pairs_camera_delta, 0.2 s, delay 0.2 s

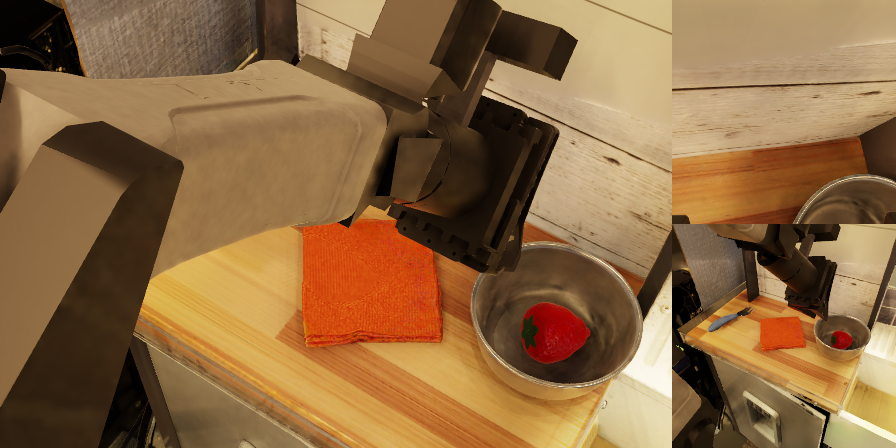R 108 20 665, 58 13 80, 72 38 -58, 29. Camera 605, 0 -59 -81

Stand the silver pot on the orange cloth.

position x=+5 y=+15 z=+15 rotation rx=+0.0 ry=+0.2 rz=+1.1 grip=+1
